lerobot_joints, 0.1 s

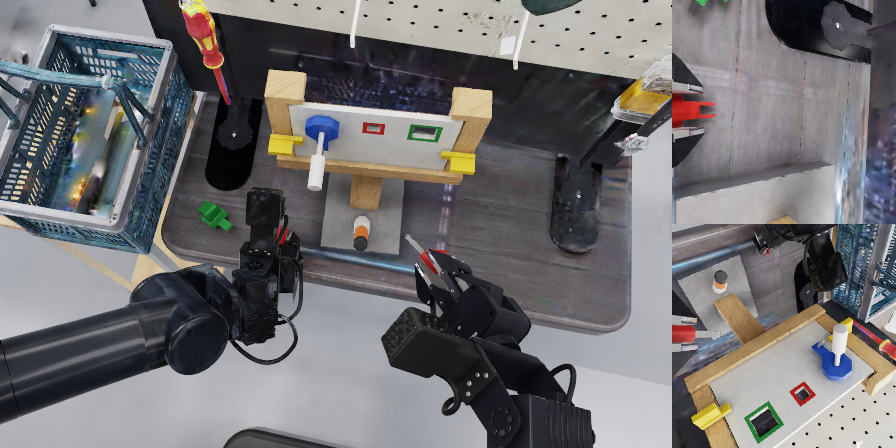R joints 0 -23 43 -137 47 57 38, 406 -30 263, 72 43 -55, 70 -42 58, 14. L joints -35 40 -79 -86 87 3 49, 470 186 24, 63 7 -77, 11 -99 0, 26. Camera 231 46 857, 32 7 -94, 21 -98 0
{"right_j1.pos": 0.2, "right_j2.pos": -22.8, "right_j3.pos": 43.2, "right_j4.pos": -136.8, "right_j5.pos": 47.1, "right_j6.pos": 56.9, "right_j7.pos": 37.6, "right_grip.pos": 13, "left_j1.pos": -35.0, "left_j2.pos": 39.7, "left_j3.pos": -79.3, "left_j4.pos": -86.3, "left_j5.pos": 87.4, "left_j6.pos": 2.9, "left_j7.pos": 49.4, "left_grip.pos": 24}

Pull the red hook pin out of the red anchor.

{"right_j1.pos": 3.6, "right_j2.pos": -18.2, "right_j3.pos": 37.3, "right_j4.pos": -137.2, "right_j5.pos": 41.7, "right_j6.pos": 56.6, "right_j7.pos": 34.5, "right_grip.pos": 0, "left_j1.pos": -34.9, "left_j2.pos": 39.6, "left_j3.pos": -79.4, "left_j4.pos": -86.0, "left_j5.pos": 87.3, "left_j6.pos": 2.8, "left_j7.pos": 49.3, "left_grip.pos": 39}
